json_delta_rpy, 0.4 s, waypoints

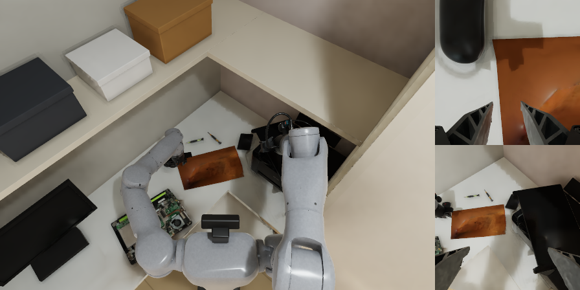R 356 -193 545, 56 10 -82, 15 -99 -2, 82. L 533 217 68, 3 2 -100, 27 -96 -2, 30. Camera -179 7 1339, 56 1 -83, 1 -100 0

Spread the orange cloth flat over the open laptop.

{"left": {"position": {"x": -4.8, "y": 11.3, "z": -3.6}, "rotation": {"roll": -1.1, "pitch": 1.7, "yaw": 5.6}}}
